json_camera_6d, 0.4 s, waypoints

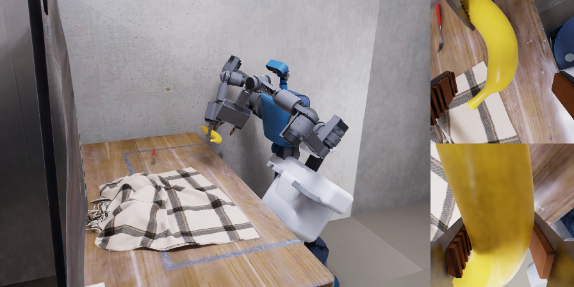R -19 -49 1900, -25 97 6, 52 8 85, 32. L 43 -64 1799, -38 65 66, 92 37 17, 67. Camera 771, 0 -94 -34
{"right": {"position": [-0.019, -0.049, 1.900], "rotation": [-0.815, -0.247, 0.524, 0.520, 0.084, 0.850], "gripper": 0.032}, "left": {"position": [0.043, -0.064, 1.799], "rotation": [0.132, -0.663, 0.736, 0.915, 0.367, 0.167], "gripper": 0.067}}

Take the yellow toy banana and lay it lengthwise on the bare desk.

{"right": {"position": [-0.019, -0.050, 1.900], "rotation": [-0.815, -0.247, 0.524, 0.521, 0.083, 0.850], "gripper": 0.000}, "left": {"position": [0.053, -0.076, 1.779], "rotation": [0.129, -0.663, 0.737, 0.915, 0.366, 0.169], "gripper": 0.068}}
